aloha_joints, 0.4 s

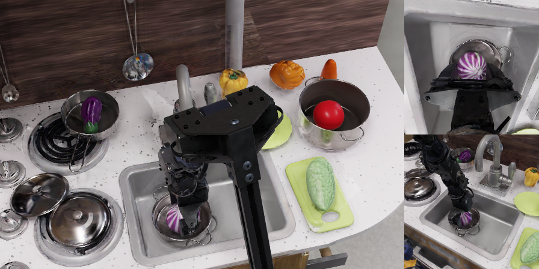R joints 13 21 40 1 20 96, 273 57 49, 12 0 -99, 99 11 12, 46. Camera -276 138 937, 61 -12 -78, -20 -98 0
[0.226, 0.368, 0.696, 0.013, 0.344, 1.675, 0.93]

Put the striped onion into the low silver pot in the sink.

[0.233, 0.372, 0.706, 0.007, 0.295, 1.677, 0.88]
